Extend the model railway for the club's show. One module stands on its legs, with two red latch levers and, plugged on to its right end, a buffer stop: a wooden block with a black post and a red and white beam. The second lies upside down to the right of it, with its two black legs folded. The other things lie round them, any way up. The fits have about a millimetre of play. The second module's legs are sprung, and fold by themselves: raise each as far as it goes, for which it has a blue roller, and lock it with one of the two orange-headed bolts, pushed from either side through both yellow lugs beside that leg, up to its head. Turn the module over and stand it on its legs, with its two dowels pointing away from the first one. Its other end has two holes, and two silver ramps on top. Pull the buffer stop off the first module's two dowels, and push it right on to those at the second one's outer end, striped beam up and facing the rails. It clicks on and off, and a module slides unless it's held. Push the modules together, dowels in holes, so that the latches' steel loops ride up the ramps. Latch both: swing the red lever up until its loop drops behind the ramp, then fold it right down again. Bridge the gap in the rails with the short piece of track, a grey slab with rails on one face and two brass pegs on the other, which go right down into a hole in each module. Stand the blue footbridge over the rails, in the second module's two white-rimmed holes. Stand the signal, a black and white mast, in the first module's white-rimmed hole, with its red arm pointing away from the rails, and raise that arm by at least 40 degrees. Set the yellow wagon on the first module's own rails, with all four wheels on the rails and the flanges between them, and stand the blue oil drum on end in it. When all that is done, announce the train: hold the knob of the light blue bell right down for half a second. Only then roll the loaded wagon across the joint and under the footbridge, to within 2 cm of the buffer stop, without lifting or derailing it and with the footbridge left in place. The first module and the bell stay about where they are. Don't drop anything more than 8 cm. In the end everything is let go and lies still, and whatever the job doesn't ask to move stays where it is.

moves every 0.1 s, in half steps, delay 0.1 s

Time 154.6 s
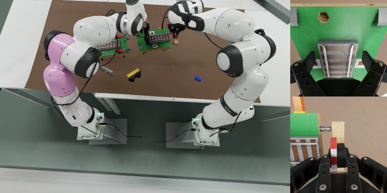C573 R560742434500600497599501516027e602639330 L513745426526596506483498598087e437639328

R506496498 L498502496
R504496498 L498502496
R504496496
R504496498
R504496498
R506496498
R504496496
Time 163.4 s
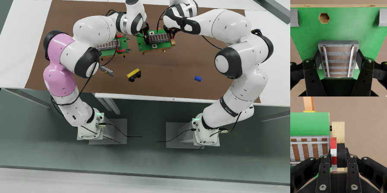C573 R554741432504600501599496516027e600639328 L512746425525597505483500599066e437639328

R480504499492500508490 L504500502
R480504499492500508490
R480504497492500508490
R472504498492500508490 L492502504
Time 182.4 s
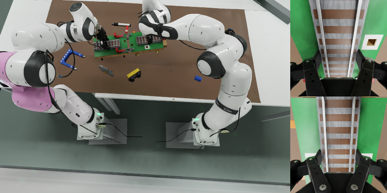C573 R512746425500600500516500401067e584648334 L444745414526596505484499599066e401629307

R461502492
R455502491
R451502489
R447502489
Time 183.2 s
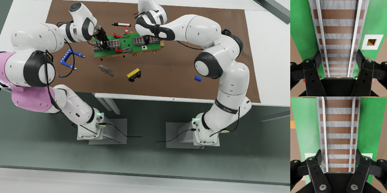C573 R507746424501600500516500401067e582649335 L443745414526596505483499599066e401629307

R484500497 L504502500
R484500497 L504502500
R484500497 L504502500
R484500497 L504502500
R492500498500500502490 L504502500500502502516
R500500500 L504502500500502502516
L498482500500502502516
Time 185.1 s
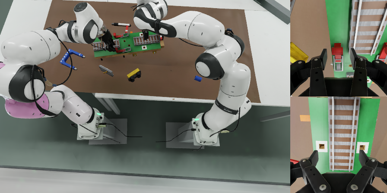C573 R505732425499600503520503402082e583647332 L457735401527596503486501599047e395629296

R576480422510452493500 L498484506504494504500
R584486419514448493500 L493482510504494504500
R590488419518448493500 L493482512504494504500
R594488421518446493500 L493482512504494504500
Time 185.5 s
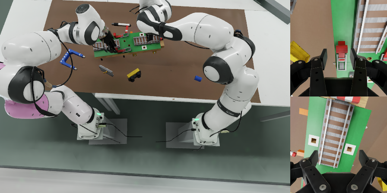C573 R509728418498600506541506409082e588640324 L458735400527596503486501599047e395629296

R596490420520446491500 L495484510
R596490422520446491500 L496488508
R596492422520446491500 L496492506
R594492423520446491500 L496498506
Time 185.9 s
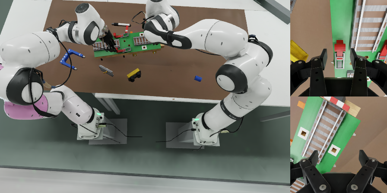C573 R516725409496599513563512424082e595633312 L457734400526596505484499599047e394630295

R594492425522446493500 L496500506
R592492425522446493500 L496502504
R592492425520448493500 L498502504
R592490423520448493500
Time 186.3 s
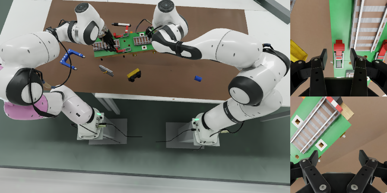C573 R523722400493598520581517444082e603628299 L457733401526596506484499599047e394630294

R590490425520448495500
R584492427518452497500
R573498438512464497500
R563500440510468499500
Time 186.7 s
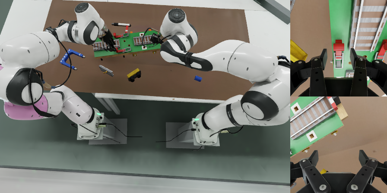C573 R531720392490596526593518468082e610627287 L457733401526596506484499599047e394630294

R553502447508472500500
R547504451506474502500
R544506455506478502500
R540506460504482502500
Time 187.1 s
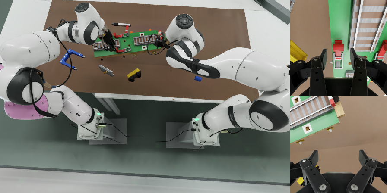C573 R536718388488595529597518481082e615627280 L457733401525597505483499599047e394629295

R538506462504484502500
R536506464504484502500
R536506464504484504500
R534506464504484504500
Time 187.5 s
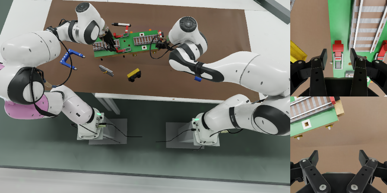C573 R538718385487594530598517488082e618627276 L457734401525597505484499599047e395629295

R532506466502488504500
R528508470500492502500
R525508475500494502500
R523510477
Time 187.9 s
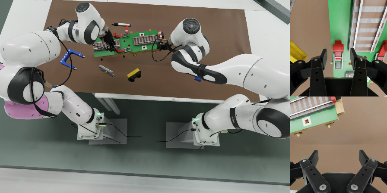C573 R539717384485594531598518493082e621628274 L457734401525597505484499599047e395629295

R523512477
R525512479
R523510479
R517506483
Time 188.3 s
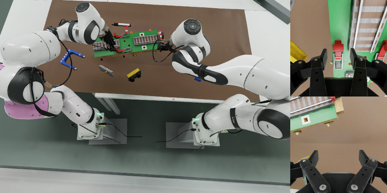C573 R540718383485594530598518494082e622628273 L457734401525597505484499599047e395629295

R509504489
R502502496
hold
R496502504
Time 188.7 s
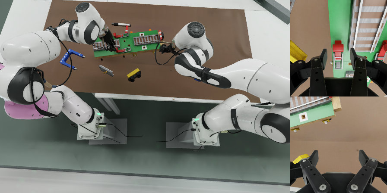C573 R542718380484594530598519495082e624629270 L457734401525597505484499599047e395629295

R496502506
R496502504
R496502506
R496502504
R496502504
R496502506
R496502504
R496502506
R496502506
R496502506
R496500504
R498500504
hold
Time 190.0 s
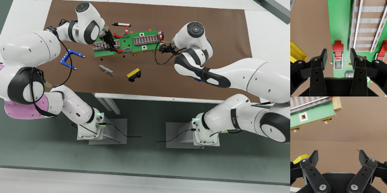C573 R542719381484594530598519495082e623629271 L457734401525597505484499599047e395629295

hold
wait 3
L504512500
L506522500
L508528500
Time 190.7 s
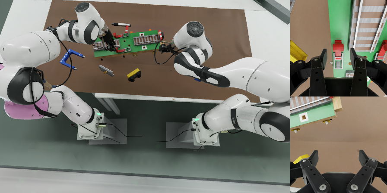C573 R542719381484594530598519495082e623629271 L457733401525597505484499599047e394629295

L508528502
L508528508
L511530511
L513534513
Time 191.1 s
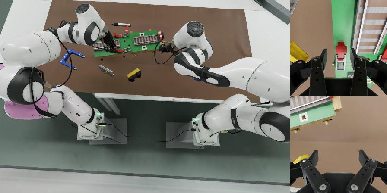C573 R542719381484594530598519495082e623629271 L457735400526597504484500599047e394629295

L513536513
L515538513
L515532513
L513526513
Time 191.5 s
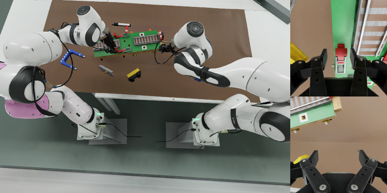C573 R542719381484594530598519495082e623629271 L457738400526597504484500599047e395629296

L513520513
L513516513
L513516513
L513516511
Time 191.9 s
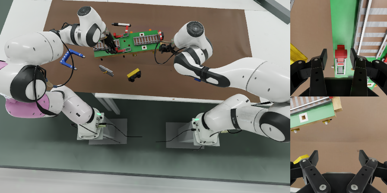C573 R542719381484594530598519495082e623629271 L458739400526597504484500599047e396629297

L511516509
L506512506
L502506504
hold
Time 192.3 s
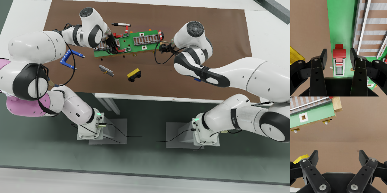C573 R542719381484594530598519495082e623629271 L459741401525597505484499599047e397629299

L498496502
L498494502
L498494502
L498494500
L500494500
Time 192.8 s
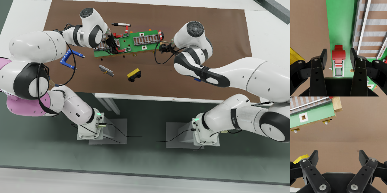C573 R542719381484594530598519495082e623629271 L459741401525597505484499599047e398629299

L502494500
L502494500
L500496498
hold
L498498496
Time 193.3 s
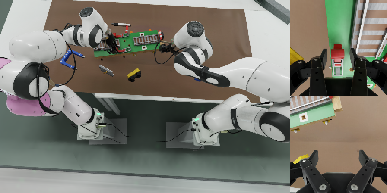C573 R542719381484594530598519495082e623629271 L459741402525597505484499599047e398629299

L500498496
L500498496
L500498496
L500500496
L498500496
L498500496
L498502496
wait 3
L500500498500500500460
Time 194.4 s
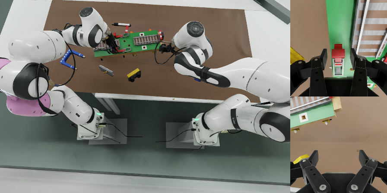C573 R542718381484594530598519495082e623629271 L459741402525597505484499599047e398629299

L500500498500500500460
L500500500500500500460
L500500500500500500470
L500500500500500500475
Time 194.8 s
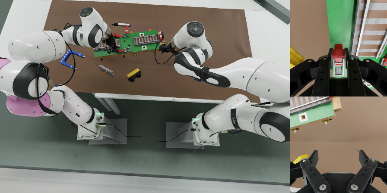C573 R542719381484594530598519495082e623629271 L459740401525597505484499599025e397629299

L500500500500500500475
L500500500500500500475
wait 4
L506492500
L512482501
L520472503
L526464505
L534462506
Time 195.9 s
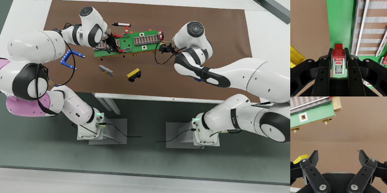C573 R542719381484594530598519495082e623629271 L460739401526596505484499599025e397629299

L538464506
L543470508
L544474507
L546480507
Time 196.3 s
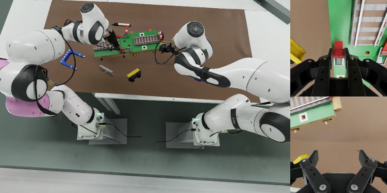C573 R542719381484594530598519495082e623629271 L463734402526596505485499599025e397629298

L549484509
L549490511
L551494515
L553500517
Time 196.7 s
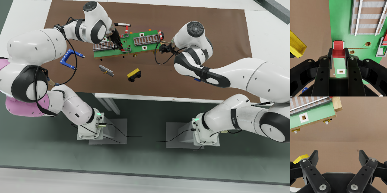C573 R542719381484594530598519495082e623629271 L468732402527596505485499599025e398629299

L555504519
L555510519
L557516519
L545514517
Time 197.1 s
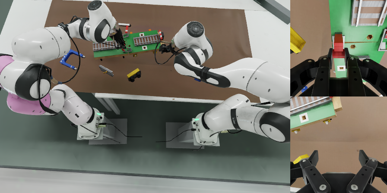C573 R542719381484594530598519495082e623629271 L473731402527596505485499599025e400628301

L537514516
L527512514
L523510515
L511506511
